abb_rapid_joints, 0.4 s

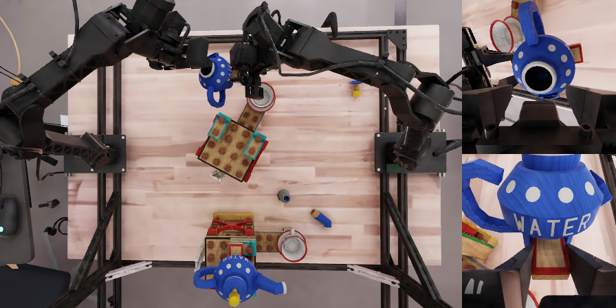R joints -32 121 97 -31 -25 -24, 222 32 127, -8 66 -75, 100 3 -8, 31. L joints 45 96 82 -49 26 -40, 229 122 196, -2 -60 -80, 18 79 -59, 63. Camera -2 8 850, 0 5 -100, 0 -100 -5
T_ROB_R: MoveAbsJ [-32.0,121.2,97.0,-30.7,-24.7,-24.2], vmax, fine, tool0;
T_ROB_R: g_MoveTo 31.2;
T_ROB_L: MoveAbsJ [45.0,96.1,82.0,-49.2,25.8,-40.4], vmax, fine, tool0;
T_ROB_L: g_MoveTo 63.4;

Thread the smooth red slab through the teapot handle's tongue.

T_ROB_R: g_MoveTo 20.5;
T_ROB_L: MoveAbsJ [50.2,84.6,51.1,-3.3,39.4,-10.3], vmax, fine, tool0;
T_ROB_L: g_MoveTo 64.0;
